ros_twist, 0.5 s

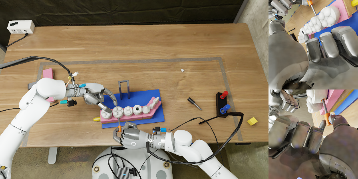R 354 50 81, 75 41 -53, 8 -84 -54, 10, tips -58 -156 223, -56 -174 225, -31 -146 129, -10 -149 126, 9 -156 117. L 423 80 178, -70 -55 -46, 68 -30 -67, 58, tips -58 131 220, -57 201 221, -20 149 122, 1 151 118, 20 157 110. Camera 107 0 1036, 42 -2 -91, -6 -100 0

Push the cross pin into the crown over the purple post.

right_twist: {linear: {x: 0.024, y: 0.000, z: 0.000}, angular: {x: 0.00, y: 0.00, z: 0.00}}
right_gripper: {position: 0.000}
right_thumb: {thumb_x: 0.000, thumb_y: 0.000, thumb_z: 0.000}
right_index: {index_x: 0.000, index_y: 0.000, index_z: 0.000}
right_middle: {middle_x: 0.000, middle_y: 0.000, middle_z: 0.000}
right_ring: {ring_x: 0.000, ring_y: 0.000, ring_z: 0.000}
right_little: {little_x: 0.000, little_y: 0.000, little_z: 0.000}
left_twist: {linear: {x: 0.000, y: 0.000, z: 0.000}, angular: {x: 0.00, y: 0.00, z: 0.00}}
left_gripper: {position: 0.061}
left_thumb: {thumb_x: 0.000, thumb_y: 0.000, thumb_z: 0.000}
left_index: {index_x: 0.000, index_y: 0.000, index_z: 0.000}
left_middle: {middle_x: 0.000, middle_y: 0.000, middle_z: 0.000}
left_ring: {ring_x: 0.000, ring_y: 0.000, ring_z: 0.000}
left_little: {little_x: 0.000, little_y: 0.000, little_z: 0.000}
